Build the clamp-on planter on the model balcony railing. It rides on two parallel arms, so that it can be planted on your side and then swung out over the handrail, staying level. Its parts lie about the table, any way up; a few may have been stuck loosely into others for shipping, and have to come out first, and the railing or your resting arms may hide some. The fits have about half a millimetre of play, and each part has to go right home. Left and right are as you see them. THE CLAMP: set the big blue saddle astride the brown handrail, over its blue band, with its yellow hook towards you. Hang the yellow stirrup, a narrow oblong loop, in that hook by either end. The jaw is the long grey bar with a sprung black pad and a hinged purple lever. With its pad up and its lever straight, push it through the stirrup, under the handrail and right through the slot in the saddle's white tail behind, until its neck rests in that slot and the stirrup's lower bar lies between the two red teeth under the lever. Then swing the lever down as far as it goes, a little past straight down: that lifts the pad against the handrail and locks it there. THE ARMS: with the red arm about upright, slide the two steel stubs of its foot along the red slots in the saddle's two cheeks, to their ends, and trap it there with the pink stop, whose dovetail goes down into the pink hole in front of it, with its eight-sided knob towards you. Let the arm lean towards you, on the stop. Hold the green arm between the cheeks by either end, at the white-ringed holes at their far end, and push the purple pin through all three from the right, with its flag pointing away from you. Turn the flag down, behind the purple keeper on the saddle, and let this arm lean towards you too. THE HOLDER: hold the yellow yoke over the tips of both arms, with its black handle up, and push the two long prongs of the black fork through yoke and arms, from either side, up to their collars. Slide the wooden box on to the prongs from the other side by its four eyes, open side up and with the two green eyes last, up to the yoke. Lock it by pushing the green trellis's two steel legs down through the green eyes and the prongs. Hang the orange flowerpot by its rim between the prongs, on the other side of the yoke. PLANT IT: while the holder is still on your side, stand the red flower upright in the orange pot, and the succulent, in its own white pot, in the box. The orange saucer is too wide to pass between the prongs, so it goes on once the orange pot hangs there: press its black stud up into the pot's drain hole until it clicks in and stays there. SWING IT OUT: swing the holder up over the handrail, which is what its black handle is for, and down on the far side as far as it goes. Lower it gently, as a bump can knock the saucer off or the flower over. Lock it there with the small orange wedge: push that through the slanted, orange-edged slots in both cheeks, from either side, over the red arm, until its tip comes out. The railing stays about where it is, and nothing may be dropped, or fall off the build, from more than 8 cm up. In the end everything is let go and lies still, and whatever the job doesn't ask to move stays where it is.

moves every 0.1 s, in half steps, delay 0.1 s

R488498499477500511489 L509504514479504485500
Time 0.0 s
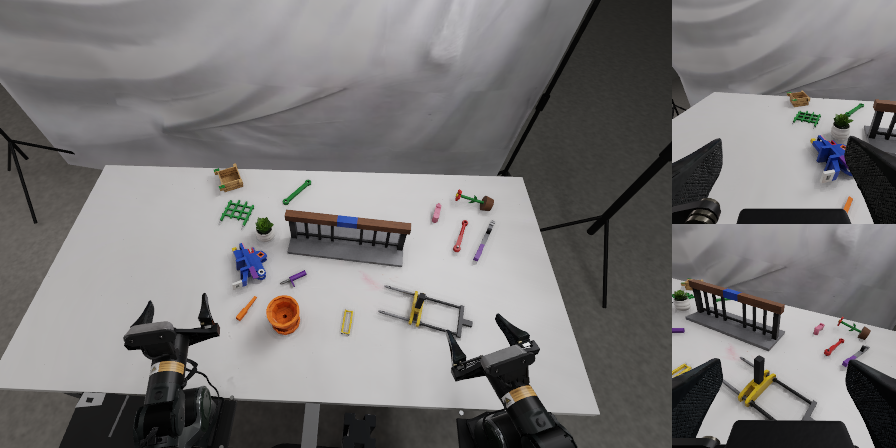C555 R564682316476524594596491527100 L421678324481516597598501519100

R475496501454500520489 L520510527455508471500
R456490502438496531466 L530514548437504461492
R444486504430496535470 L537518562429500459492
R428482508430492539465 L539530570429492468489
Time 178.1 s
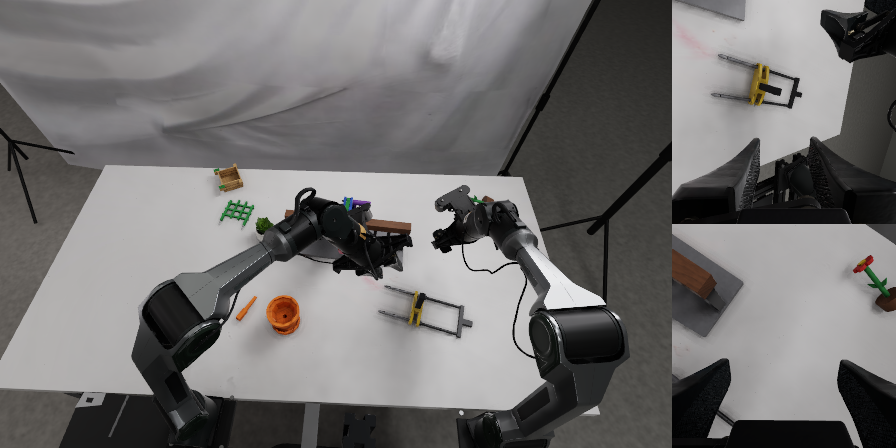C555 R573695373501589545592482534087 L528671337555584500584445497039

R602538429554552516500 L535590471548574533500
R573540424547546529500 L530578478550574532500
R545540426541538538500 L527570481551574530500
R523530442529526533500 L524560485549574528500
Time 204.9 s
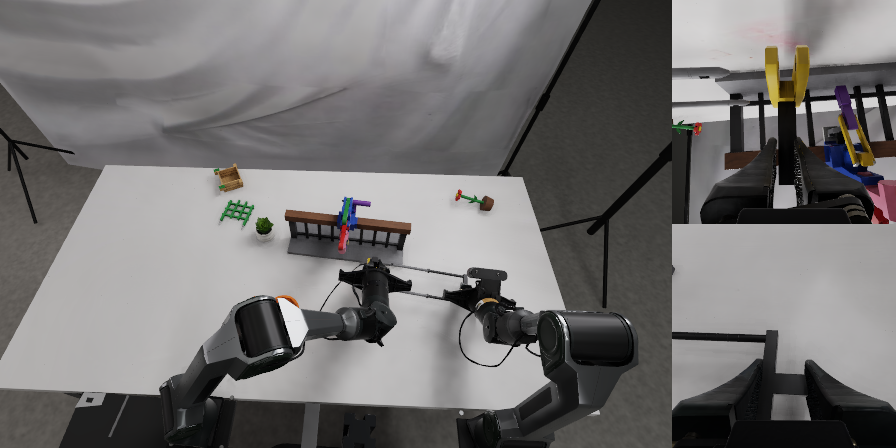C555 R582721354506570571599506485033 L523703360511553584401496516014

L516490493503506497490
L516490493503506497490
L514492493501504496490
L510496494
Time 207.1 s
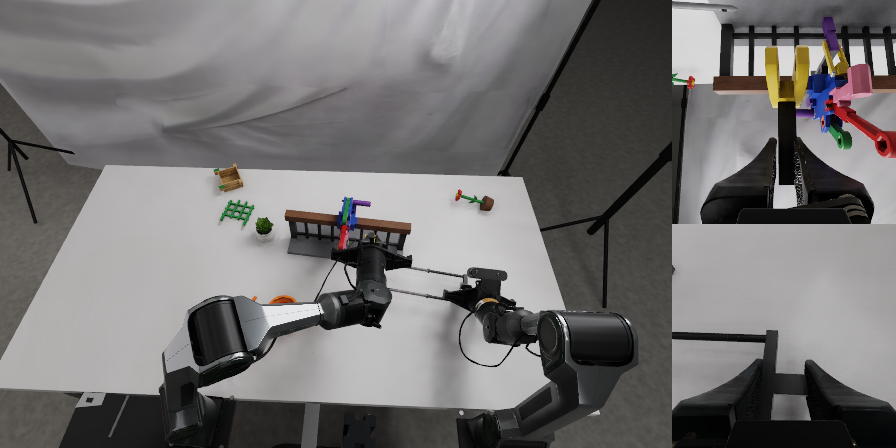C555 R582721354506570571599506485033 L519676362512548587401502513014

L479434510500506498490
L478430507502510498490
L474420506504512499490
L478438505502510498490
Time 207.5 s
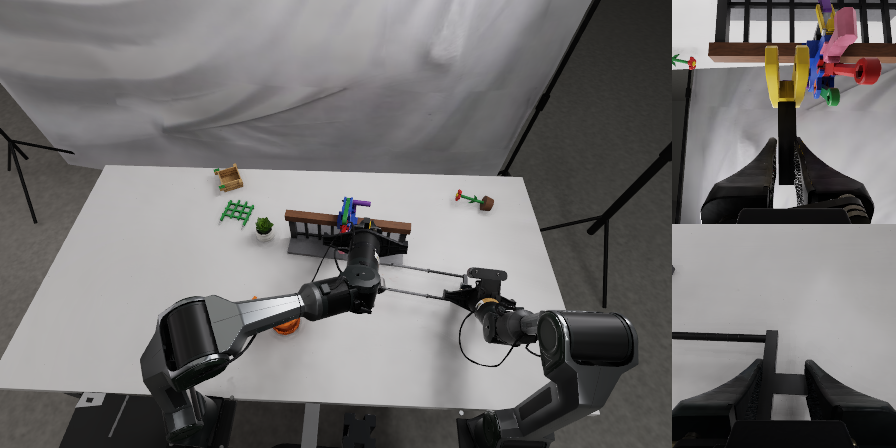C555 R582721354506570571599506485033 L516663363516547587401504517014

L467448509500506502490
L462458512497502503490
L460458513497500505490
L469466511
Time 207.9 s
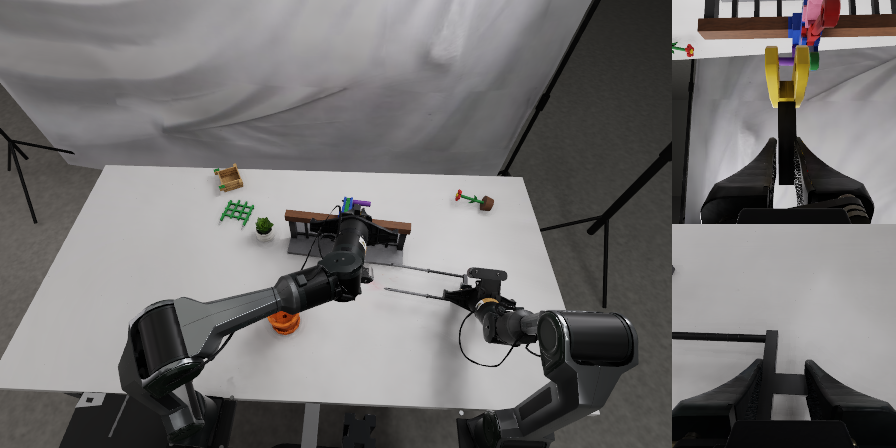C555 R582721354506570571599506485033 L510654364518547587402503519014

L472488514495496503490
L476506517493494503490
L482512516494494501490
L489514512
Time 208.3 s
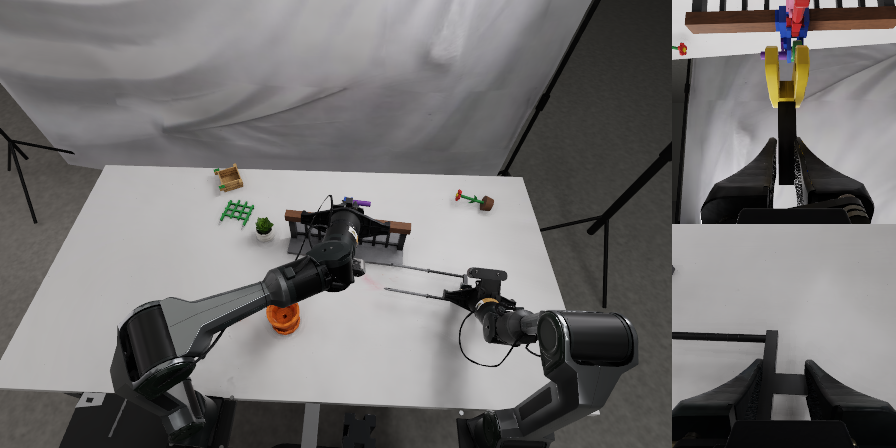C555 R582721354506570571599506485033 L506652366517549586402502518014

L494518507
L497522505
L495528505
L499528506
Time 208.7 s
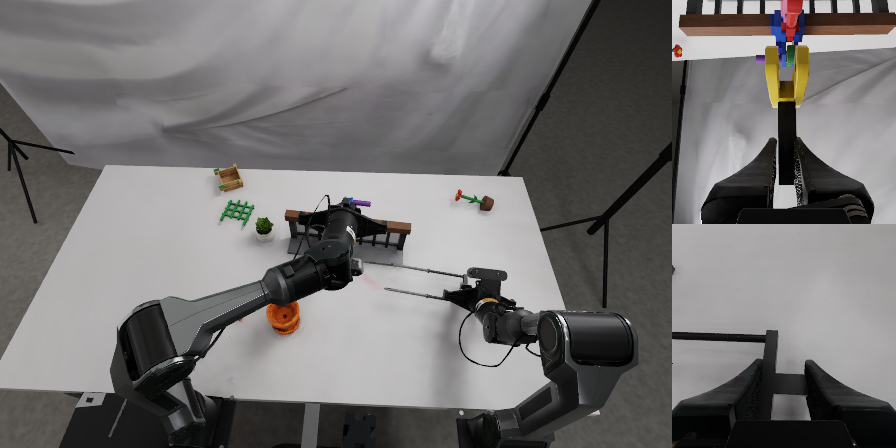C555 R582721354506570571599506485033 L505653366515550585401503516014

L498526508
L501520506
L501518506
L501516506
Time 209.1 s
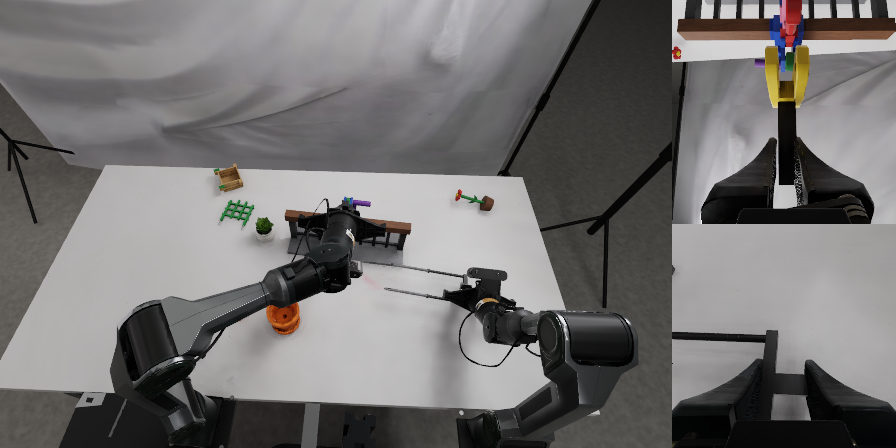C555 R582721354506570571599506485033 L505655366515549586401503516014

L501516506
L501514506
L501514506
L499512506
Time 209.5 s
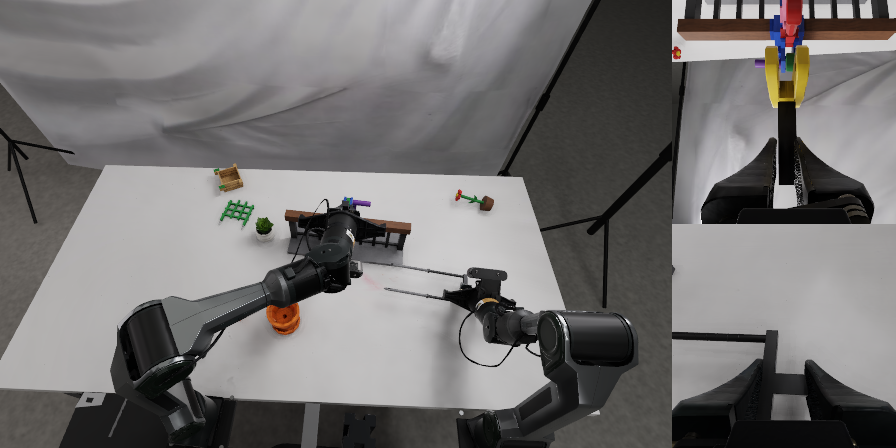C555 R582721354506570571599506485033 L505656366515549586401503516014

L499510504
L500504502
hold
hold
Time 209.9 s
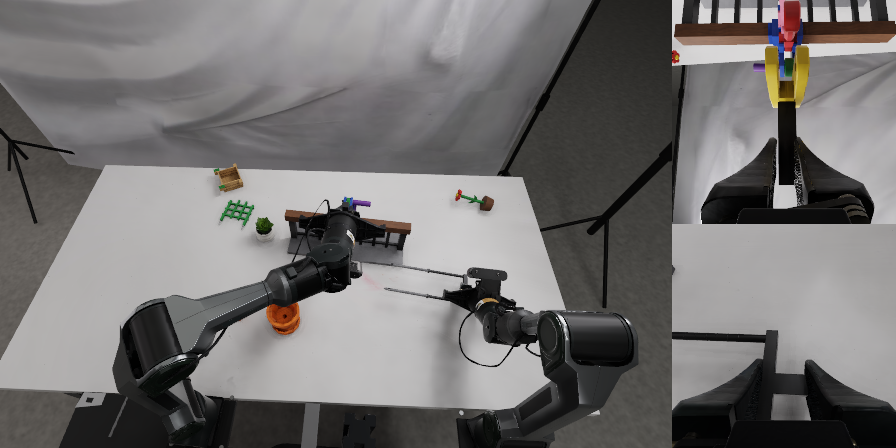C555 R582721354506570571599506485033 L505657367515550585401502516014

hold
L496500501498498502490
L493502503496496501490
L493502503
hold
L500494500
L500494500
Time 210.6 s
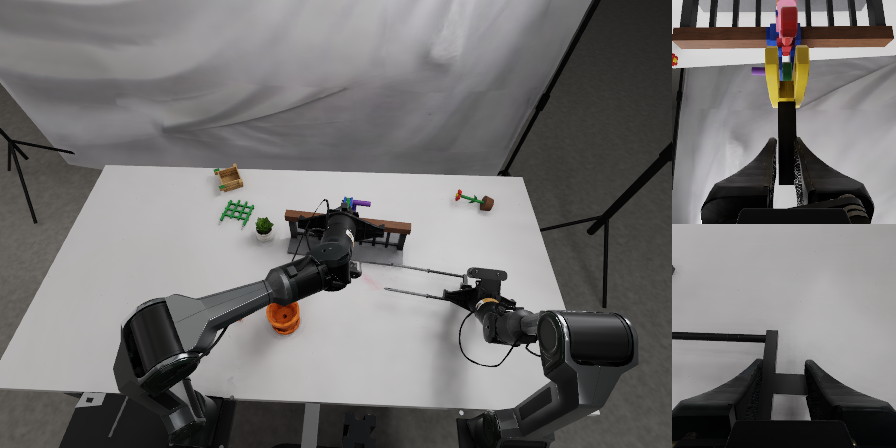C555 R582721354506570571599506485033 L504658367514551585401502515014

L500494500
L498496500
hold
hold
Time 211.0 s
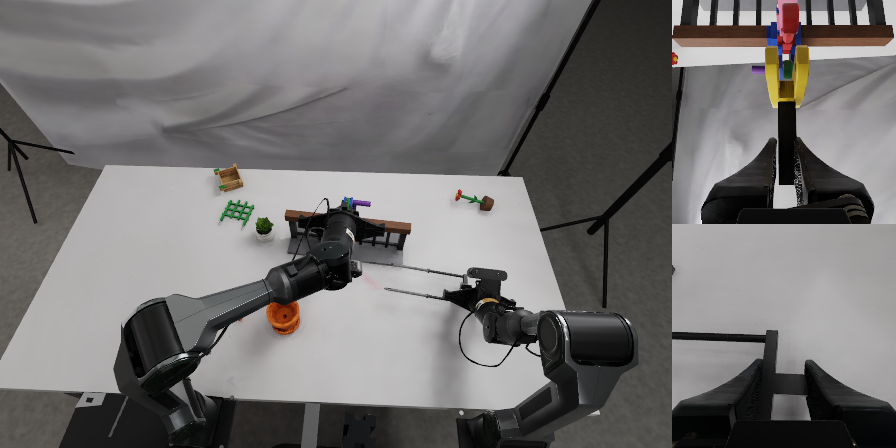C555 R582721354506570571599506485033 L504657367514551585401502515014

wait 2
L498504502
L496510501
L496510501
L494516501
L494518501
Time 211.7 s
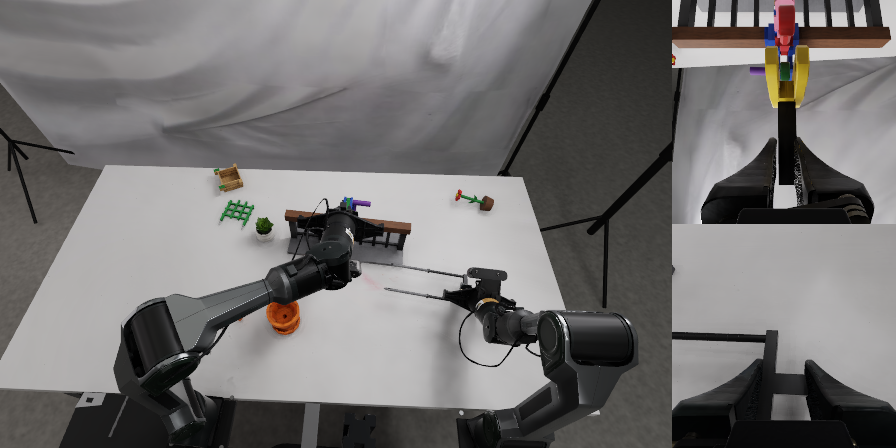C555 R582721354506570571599506485033 L503658367513552584401502514014

L496518501
L500514500
L504510499
L506510499
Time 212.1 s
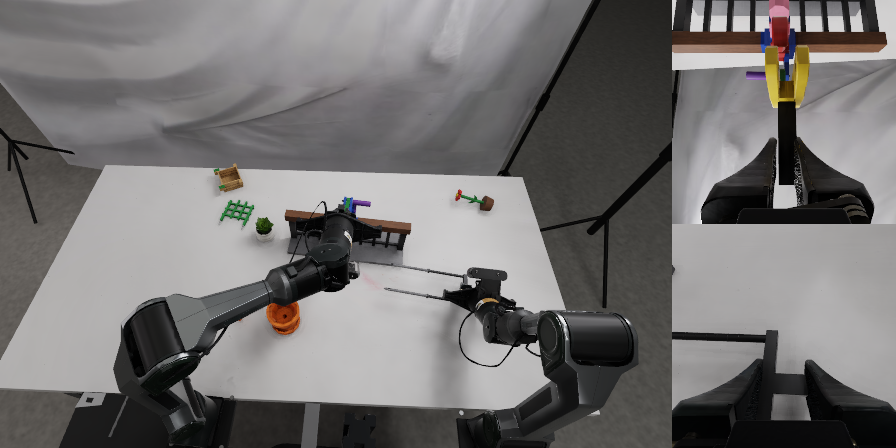C555 R582721354506570571599506485033 L503660367512552585401502513014

L508510500
L508510500
L508510500
L509510498
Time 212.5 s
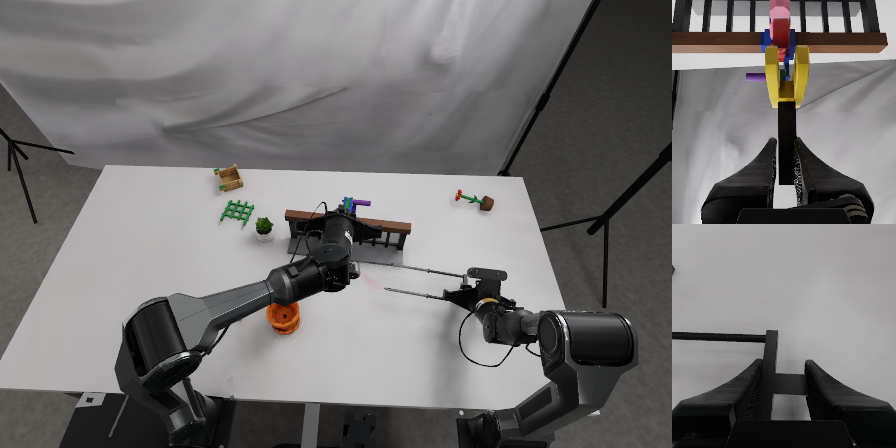C555 R582721354506570571599506485033 L503660368512552585401502513014

L504514499
L502518498
L502524498
L502530498
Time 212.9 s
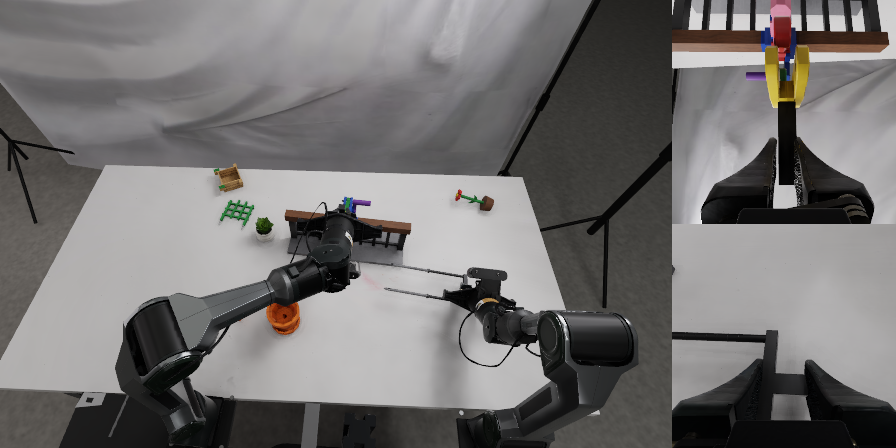C555 R582721354506570571599506485033 L503660368512551585401502513014

L501534496
L501532496
L501532494495502503490
L501532494493502503490
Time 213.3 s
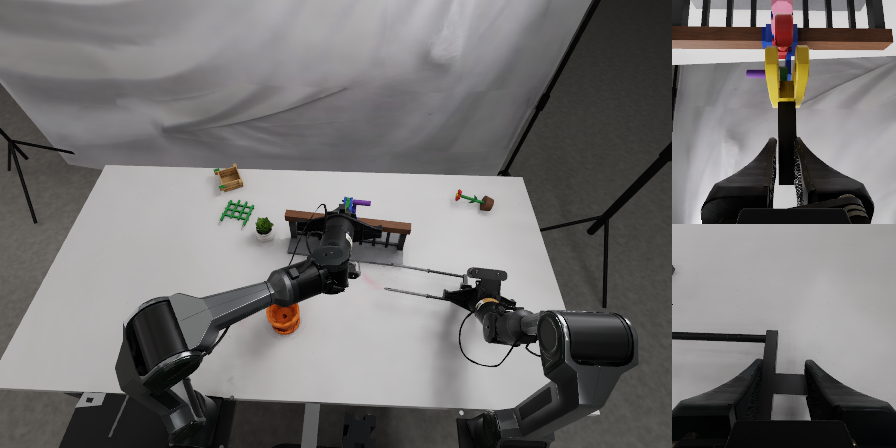C555 R582721354506570571599506485033 L503661368513549586401503513014

L499532494493502503490
L499532494493502503490
L501532494493502503490
L500500500500500500490
L500500500
hold
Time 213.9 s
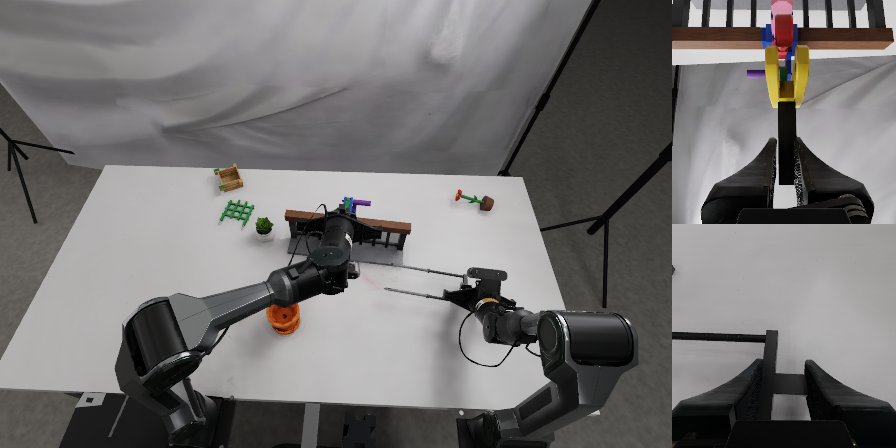C555 R582721354506570571599506485033 L503661368513549586401502514014

hold
L500490500
L500478500
L499478496496500501490
L499476494493500503490
L498476498
L496476501
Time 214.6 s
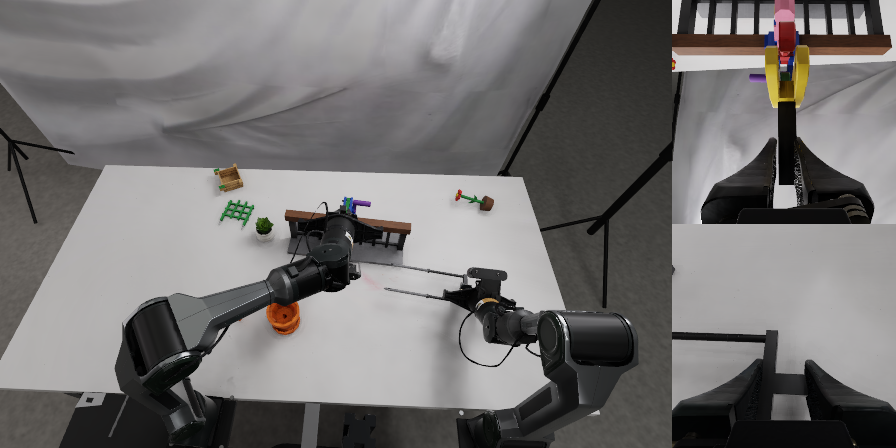C555 R582721354506570571599506485033 L504661367513553584401502514014

L497478503
L497478503
L497476503
L497476503
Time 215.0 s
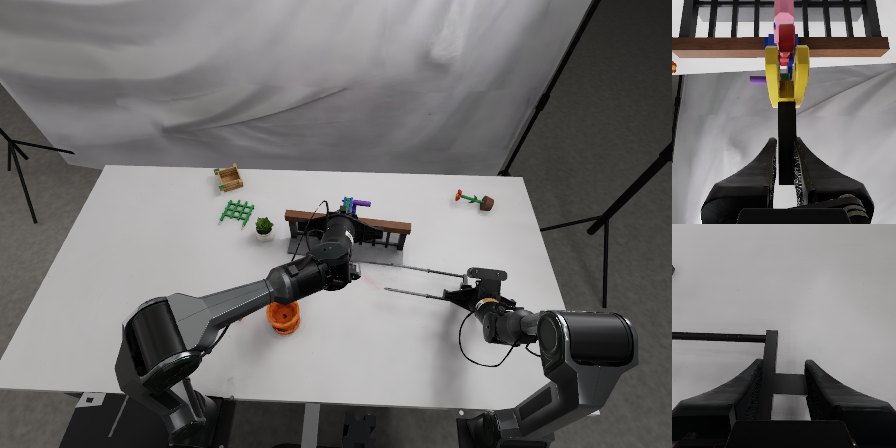C555 R582721354506570571599506485033 L504660367513554583401502514014

L497480503
L498486502
L500490502
L500492500
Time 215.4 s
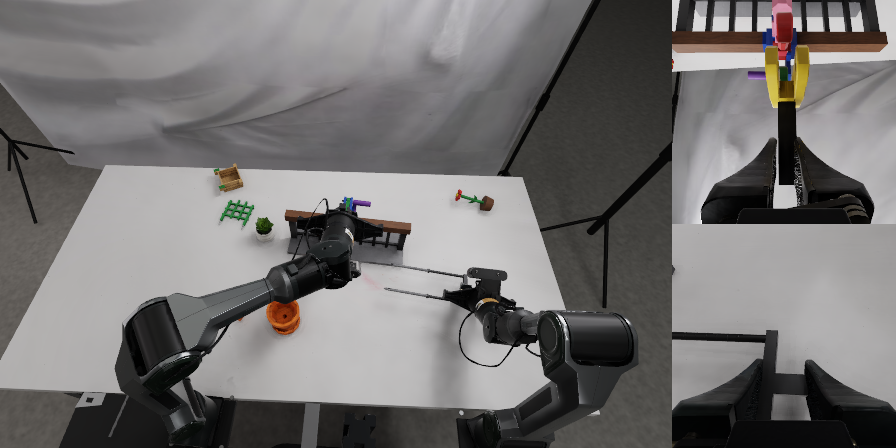C555 R582721354506570571599506485033 L503659367512553584401502514014

L500492500
L500494500
L500494500
L500496500
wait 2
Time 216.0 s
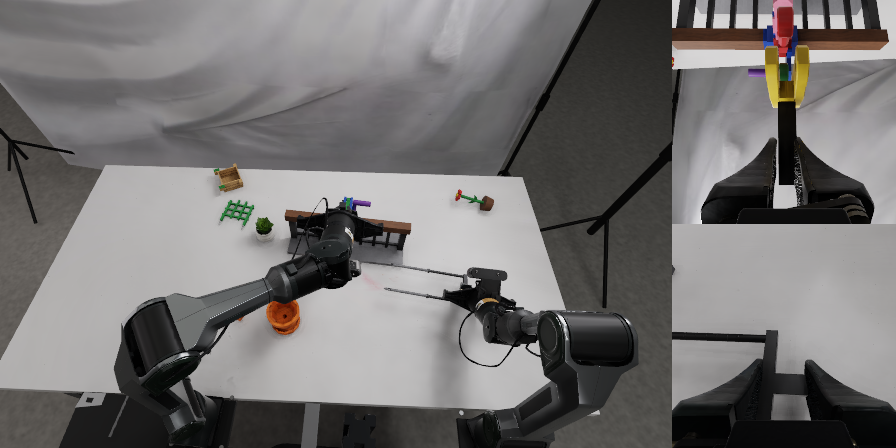C555 R582721354506570571599506485033 L503658368513553584401502514014

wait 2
L498504500
L498506498502502500490
L496512499
L494520499
L497522497
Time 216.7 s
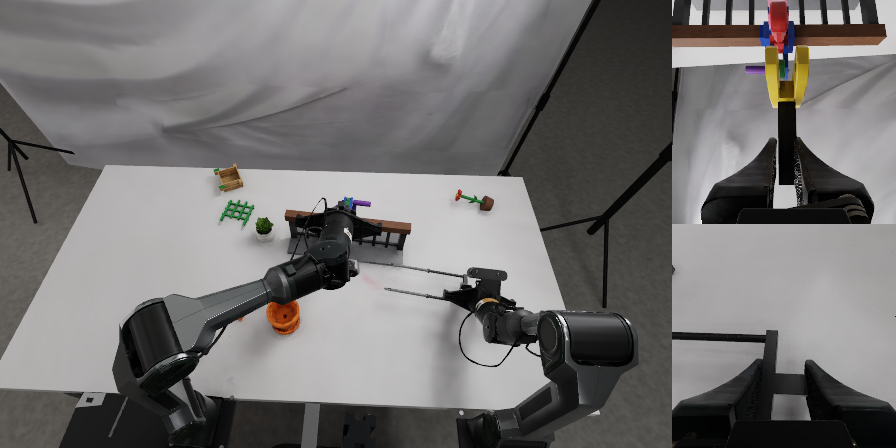C555 R582721354506570571599506485033 L502658368512551585401501514014

L500520498
L502518498
L504516499
L507516497
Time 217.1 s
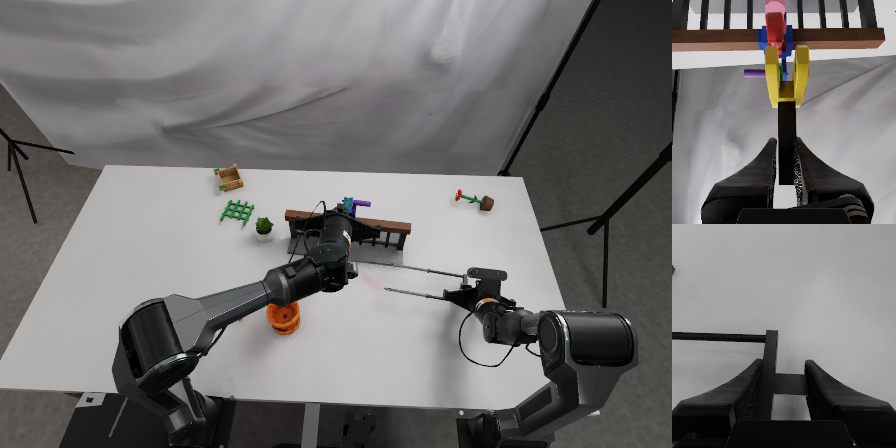C555 R582721354506570571599506485033 L502659367512551585401501514014

L509516496
L509518498
L509518498
L511518496
